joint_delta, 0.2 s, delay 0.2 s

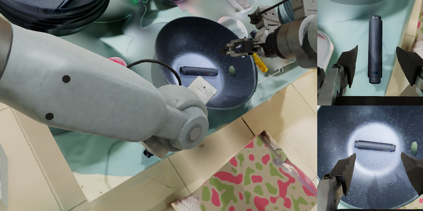R joints 15 32 -44 108 134 -42 66, 561 -229 190, 50 4 -87, 9 -100 0, 59. L joints -40 -67 93 -114 -125 21 -38, 394 -65 72, 27 -32 -91, -77 -64 0, 52. Camera 152 197 701, 42 -33 -84, -15 -94 30

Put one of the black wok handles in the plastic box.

R500500500500500500500501 L553481527537550468512501
